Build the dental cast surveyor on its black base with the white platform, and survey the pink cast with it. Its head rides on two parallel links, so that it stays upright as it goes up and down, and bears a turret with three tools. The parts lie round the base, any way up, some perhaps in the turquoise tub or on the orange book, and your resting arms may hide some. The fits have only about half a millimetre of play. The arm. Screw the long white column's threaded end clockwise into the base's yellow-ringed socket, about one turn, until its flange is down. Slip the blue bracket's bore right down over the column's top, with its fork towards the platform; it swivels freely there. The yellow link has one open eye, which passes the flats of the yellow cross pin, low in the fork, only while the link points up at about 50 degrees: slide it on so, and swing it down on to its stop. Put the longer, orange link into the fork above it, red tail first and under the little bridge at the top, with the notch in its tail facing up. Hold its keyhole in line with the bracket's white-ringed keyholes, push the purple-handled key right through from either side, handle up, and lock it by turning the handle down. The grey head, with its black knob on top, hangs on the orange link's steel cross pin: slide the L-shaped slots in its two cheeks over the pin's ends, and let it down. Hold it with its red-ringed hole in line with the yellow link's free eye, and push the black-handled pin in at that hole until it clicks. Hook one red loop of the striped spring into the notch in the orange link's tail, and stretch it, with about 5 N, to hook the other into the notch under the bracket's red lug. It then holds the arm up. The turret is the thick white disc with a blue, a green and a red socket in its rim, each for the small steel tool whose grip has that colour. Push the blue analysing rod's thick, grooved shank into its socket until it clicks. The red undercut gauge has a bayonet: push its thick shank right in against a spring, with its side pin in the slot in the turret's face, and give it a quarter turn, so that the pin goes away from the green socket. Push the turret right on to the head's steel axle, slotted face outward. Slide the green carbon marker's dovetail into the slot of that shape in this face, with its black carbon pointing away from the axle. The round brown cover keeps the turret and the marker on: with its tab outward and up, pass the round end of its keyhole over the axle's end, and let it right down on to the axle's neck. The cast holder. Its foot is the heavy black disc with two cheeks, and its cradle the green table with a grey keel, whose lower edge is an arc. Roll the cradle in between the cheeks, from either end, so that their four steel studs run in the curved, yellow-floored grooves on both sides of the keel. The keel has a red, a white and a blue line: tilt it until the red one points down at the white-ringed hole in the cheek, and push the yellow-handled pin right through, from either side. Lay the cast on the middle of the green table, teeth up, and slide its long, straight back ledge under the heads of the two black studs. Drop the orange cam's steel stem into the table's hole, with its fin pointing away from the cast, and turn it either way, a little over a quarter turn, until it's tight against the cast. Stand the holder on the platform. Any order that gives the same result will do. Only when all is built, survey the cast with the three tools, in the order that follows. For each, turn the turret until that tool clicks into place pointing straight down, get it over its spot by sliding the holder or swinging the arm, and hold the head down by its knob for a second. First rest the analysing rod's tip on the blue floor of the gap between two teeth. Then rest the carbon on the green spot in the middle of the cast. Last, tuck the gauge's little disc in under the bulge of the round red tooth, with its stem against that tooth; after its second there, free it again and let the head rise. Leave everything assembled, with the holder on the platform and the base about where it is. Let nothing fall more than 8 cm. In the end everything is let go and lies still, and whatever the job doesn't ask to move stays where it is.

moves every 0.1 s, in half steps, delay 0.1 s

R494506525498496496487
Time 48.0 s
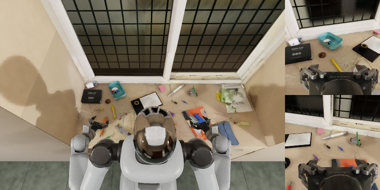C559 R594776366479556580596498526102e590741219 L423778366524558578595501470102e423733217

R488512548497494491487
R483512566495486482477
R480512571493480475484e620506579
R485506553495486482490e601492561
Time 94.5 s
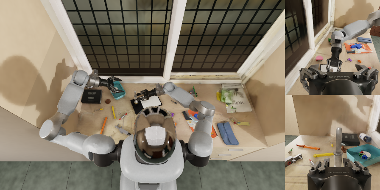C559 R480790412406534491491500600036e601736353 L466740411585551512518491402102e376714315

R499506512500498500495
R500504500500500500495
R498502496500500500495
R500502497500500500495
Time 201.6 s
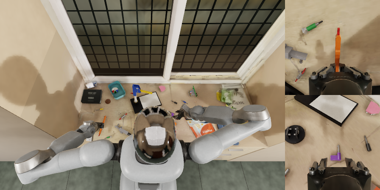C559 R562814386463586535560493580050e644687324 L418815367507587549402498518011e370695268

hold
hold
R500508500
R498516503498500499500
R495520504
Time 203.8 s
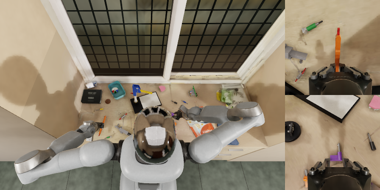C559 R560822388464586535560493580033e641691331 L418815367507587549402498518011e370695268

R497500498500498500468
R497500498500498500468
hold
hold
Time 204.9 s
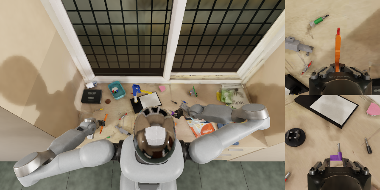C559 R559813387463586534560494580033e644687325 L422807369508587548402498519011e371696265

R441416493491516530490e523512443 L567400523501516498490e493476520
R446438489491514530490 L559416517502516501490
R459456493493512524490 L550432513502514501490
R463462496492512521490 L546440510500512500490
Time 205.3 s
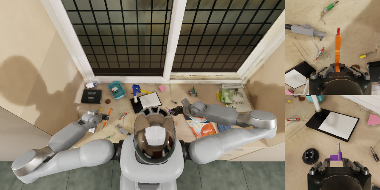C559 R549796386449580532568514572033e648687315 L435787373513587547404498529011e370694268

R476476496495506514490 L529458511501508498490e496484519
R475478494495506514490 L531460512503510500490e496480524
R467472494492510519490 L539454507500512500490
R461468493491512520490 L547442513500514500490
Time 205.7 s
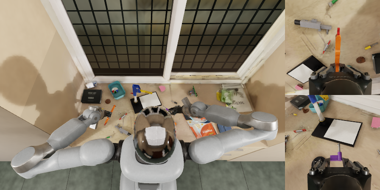C559 R543790385442575532570525567033e649687313 L442777375517587547406499535012e369692273

R476478496495508514490 L530460509500510500490
R476480496495506514490 L530464509502512501490
R469476495493510517490 L540458509499514502490
R463472494493512520490 L550446513500516500490
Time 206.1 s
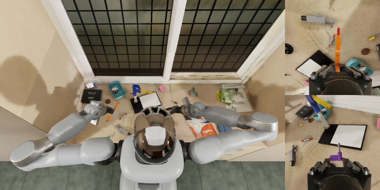C559 R538785384436570532570537561033e649688312 L448768378520587546409499542012e368687279

R475480494495506514490e504514491 L538460509500512500490
R478482497494506513490 L550454513500516500490e505448552
R470476498492510519490 L556448515500518500490e512422560
R465474495492512521490 L561440518500522500490e519410564
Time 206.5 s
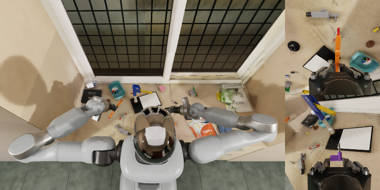C559 R532780384430563533569548555033e649690312 L455761380523587544413499549012e369679287

R476484493495506514490 L553452515500518500490e520414555
R475484494495506514490 L556454517500520500490e530406555
R465476498492510519490 L555456516499520502490
R460474491491510520490 L550454520502518501490
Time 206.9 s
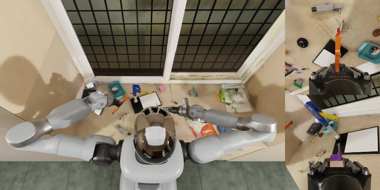C559 R528777384426557535567556549033e649691312 L464752382529587541419499558012e373664295

R473482493495506514490 L532470513502512501490
R473484493495506514490 L534474514500512500490e549414524
R466478496492508519490 L549468514500518500490e563398532
R460476494491510520490 L548460522500520503490
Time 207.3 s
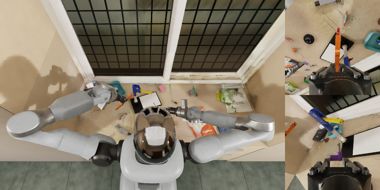C559 R521772383421549537561568540033e648693314 L475744385534586538427500568012e381648302

R473484496495506514490e498518503 L533474516499512502490
R473486493495506514490e498520503 L535476517502514501490e550444523
R470480498492510519490 L550474516500520500490e565434529
R460476494491510520490 L554466523500522503490
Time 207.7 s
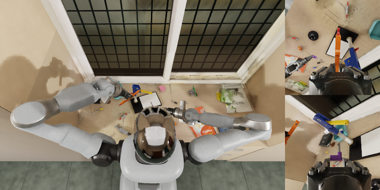C559 R516768383418541540555577533033e648696316 L484737388539586533435499576012e391636308

R472484495495506514490 L535478520499514502490
R472484495494506515490 L540482520500516500490
R468480500492510519490 L552484519500522500490e566458534
R459476496492510521490 L565478526502526501490e580452539
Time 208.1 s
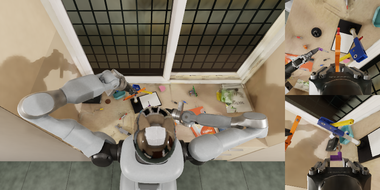C559 R510765383417533544547584526033e646698319 L494732391543586528447500585012e400629314

R473484493495504514490 L533488518500514503490
R472486495492504514490 L538494519500514500490
R466480503491510520490e487536515 L557496520500524500490
R461478500492510521490e485542519 L563494525500526500490e561488550
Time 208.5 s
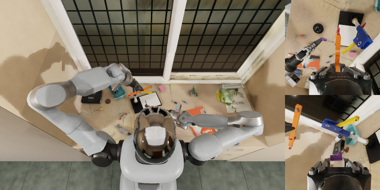C559 R505761383416525547538591519033e644702323 L503730395546586522459499591012e411624322

R461478500491512523490 L561498531501526498490e563494554
R456476503490512525490 L560508532502528501490
R458480500491508520490 L554512528500524500490
R462480505491510520490 L554520528501524498490
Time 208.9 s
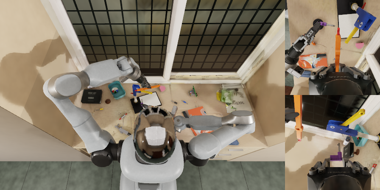C559 R498757384417516553525596511033e640710327 L514730399549586513476499597012e421624332

R464478514491512523490 L555532529500526500490
R463480511492510521490 L550534526500524500490
R470484525492510519490e475554504 L540540526500522500490
R475486536493508517490e476554500 L532554527500522500490
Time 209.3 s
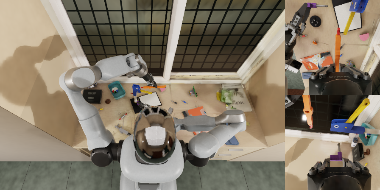C559 R491753387419506559510599503033e634719333 L526736404552586504496498600012e432630345

R478488546493510517490 L532564525500522500490e526562564
R488490531495506511490 L520540517500512500490e505548542
R498496528 L504538512498508499490
R506500533e500512490 L491544513500508500490
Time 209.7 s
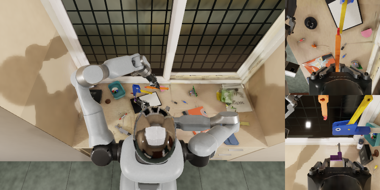C559 R487751393422501562500600498033e630727333 L531746408552585497509498600012e436639355

R507500539e501514488 L486554510499506502490
R509502533 L490544508500506500490e492536521
R507502522 L494528505e486530517
R505502511 L487512501
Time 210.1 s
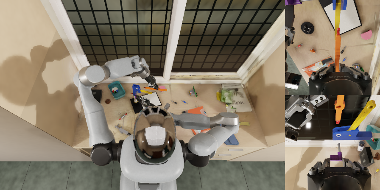C559 R488751399422501562500600498033e630728332 L529755410552586495513497599012e436644359

R502500504 L483502500
L480502501
Re500512490 L481504499
Re501512488 L484502499
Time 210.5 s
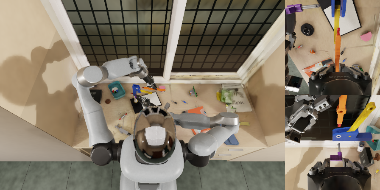C559 R488751399422501562500600499033e630728332 L526755411552585495513497599012e433646359

R503502502 L484502499e482512502
R503502502 L484504499e482512502
R503502502 L488504496
R503502502 L493504495
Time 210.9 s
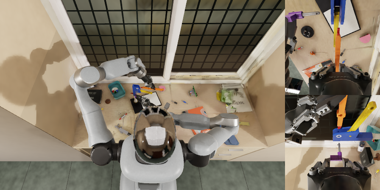C559 R488751399422501562500600498033e630730331 L523755412552585496513497599012e430647359

R503502502 L495504497
L497504498
L497504498
L497504498
L497504498
L497504498
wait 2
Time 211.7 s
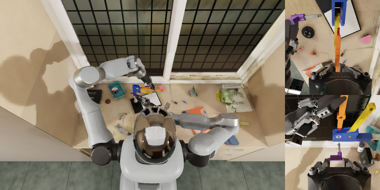C559 R488751400422501562500600498033e630730331 L522756411552585495513498599012e429647359

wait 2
L495500497
L491500496501500498490
L487500498
L486498502
L486498502
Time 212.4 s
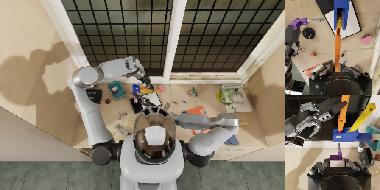C559 R488751400422501562500600498033e630730331 L520756411552585495514497599012e428648358

L486498502
L484498501
L484498501
L485498504
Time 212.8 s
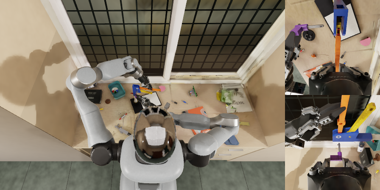C559 R488751400422501562500600498033e630730331 L518756411552585495513497599012e426648357

L486498502
L478498504
L471498507
L468498504
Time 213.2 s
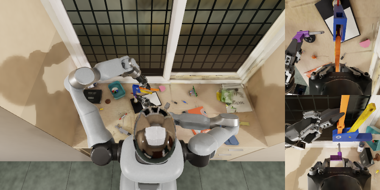C559 R488751400422501562500600498033e630730331 L513756412552585495514497599012e424648356

L469498505
L471498507
L475498504
L479498505
